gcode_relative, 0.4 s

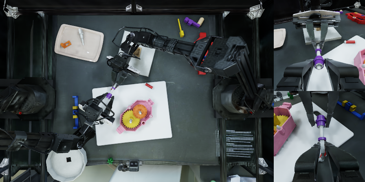R 60 82 63, -84 42 -34, 47 88 -5, 7. L 11 108 73, 76 -45 -46, -50 -86 1, 21. Camera 15 -8 701, 3 -1 -100, 0 -100 1

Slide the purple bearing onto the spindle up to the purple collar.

T1 G91 G1 X0.5 Y-0.5 Z0.3 A0.0 B0.0 C0.0 S0.0
T2 G91 G1 X-0.5 Y2.3 Z0.6 A0.0 B0.0 C0.0 S0.1
